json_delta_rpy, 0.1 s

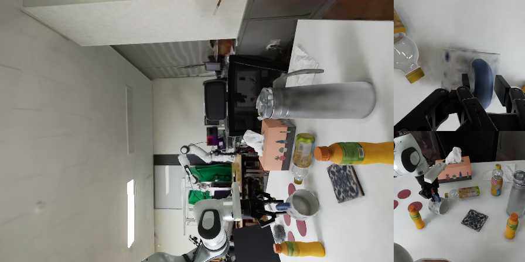R 543 60 121, -7 -22 -97, -95 32 0, 34. Camera 102 -614 386, 81 58 7, 5 6 -100

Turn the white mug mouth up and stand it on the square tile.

{"arm": {"position": {"x": 0.1, "y": 0.9, "z": -0.8}, "rotation": {"roll": 3.8, "pitch": -1.4, "yaw": 0.1}}}
